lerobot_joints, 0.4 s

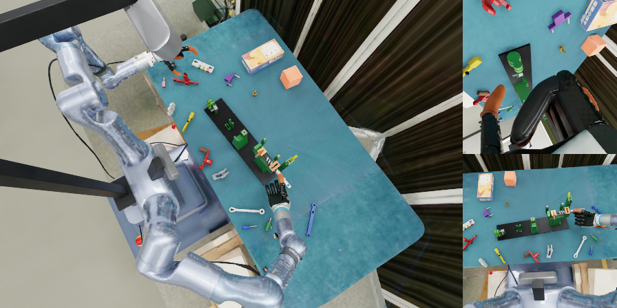R joints 40 -62 20 -73 3 -34 -308, 428 -203 159, 76 61 22, 23 6 -97, 18, tips -35 95 111, -58 112 138, -43 77 79, -57 76 66, -73 78 56. L joints -5 -63 -4 -100 85 86 1, 331 386 200, 46 -63 -63, 87 16 47, 101, tips 20 67 139, 30 160 140, 30 83 80, 44 81 69, 59 84 56. Camera 197 -224 1051, 12 20 -97, 87 -50 0
{"right_j1.pos": 40.4, "right_j2.pos": -62.0, "right_j3.pos": 20.3, "right_j4.pos": -73.5, "right_j5.pos": 2.6, "right_j6.pos": -34.1, "right_j7.pos": -307.7, "right_grip.pos": 18, "right_thumb_x.pos": -34.7, "right_thumb_y.pos": 95.5, "right_thumb_z.pos": 111.2, "right_index_x.pos": -57.7, "right_index_y.pos": 112.1, "right_index_z.pos": 138.0, "right_middle_x.pos": -42.6, "right_middle_y.pos": 77.1, "right_middle_z.pos": 78.7, "right_ring_x.pos": -56.9, "right_ring_y.pos": 76.2, "right_ring_z.pos": 66.1, "right_little_x.pos": -72.5, "right_little_y.pos": 78.1, "right_little_z.pos": 56.4, "left_j1.pos": -5.0, "left_j2.pos": -62.6, "left_j3.pos": -3.9, "left_j4.pos": -100.4, "left_j5.pos": 85.0, "left_j6.pos": 85.7, "left_j7.pos": 1.3, "left_grip.pos": 100, "left_thumb_x.pos": 19.5, "left_thumb_y.pos": 67.5, "left_thumb_z.pos": 139.4, "left_index_x.pos": 30.3, "left_index_y.pos": 160.2, "left_index_z.pos": 140.3, "left_middle_x.pos": 30.0, "left_middle_y.pos": 83.5, "left_middle_z.pos": 79.7, "left_ring_x.pos": 44.4, "left_ring_y.pos": 81.4, "left_ring_z.pos": 69.2, "left_little_x.pos": 58.5, "left_little_y.pos": 84.3, "left_little_z.pos": 56.3}

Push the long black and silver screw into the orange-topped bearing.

{"right_j1.pos": 40.9, "right_j2.pos": -61.7, "right_j3.pos": 20.4, "right_j4.pos": -75.7, "right_j5.pos": 2.2, "right_j6.pos": -31.9, "right_j7.pos": -307.1, "right_grip.pos": 0, "right_thumb_x.pos": -34.8, "right_thumb_y.pos": 95.3, "right_thumb_z.pos": 111.5, "right_index_x.pos": -57.7, "right_index_y.pos": 111.9, "right_index_z.pos": 137.9, "right_middle_x.pos": -42.6, "right_middle_y.pos": 77.1, "right_middle_z.pos": 78.7, "right_ring_x.pos": -56.9, "right_ring_y.pos": 76.2, "right_ring_z.pos": 66.1, "right_little_x.pos": -72.5, "right_little_y.pos": 78.1, "right_little_z.pos": 56.4, "left_j1.pos": -5.0, "left_j2.pos": -62.6, "left_j3.pos": -3.9, "left_j4.pos": -100.4, "left_j5.pos": 85.0, "left_j6.pos": 85.7, "left_j7.pos": 1.3, "left_grip.pos": 100, "left_thumb_x.pos": 19.5, "left_thumb_y.pos": 67.5, "left_thumb_z.pos": 139.4, "left_index_x.pos": 30.3, "left_index_y.pos": 160.3, "left_index_z.pos": 140.2, "left_middle_x.pos": 30.0, "left_middle_y.pos": 83.5, "left_middle_z.pos": 79.7, "left_ring_x.pos": 44.4, "left_ring_y.pos": 81.4, "left_ring_z.pos": 69.2, "left_little_x.pos": 58.5, "left_little_y.pos": 84.3, "left_little_z.pos": 56.3}
